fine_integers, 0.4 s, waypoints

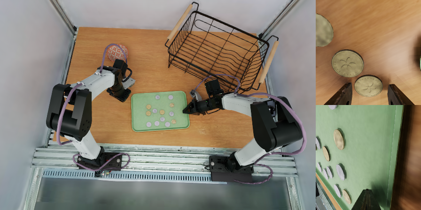R 250 -95 13, -9 74 -67, 7 -67 -74, 0. L 313 234 16, -1 0 -100, -49 -87 0, 36. Camera 16 48 823, 31 0 -95, 3 -100 1
25019,-9501,1347,-23023,-1259,708,0,31275,23431,1569,-30408,7875,242,3570

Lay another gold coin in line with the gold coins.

24932,-10060,490,-23531,-1152,703,0,31072,22650,5205,-30416,7822,305,4574
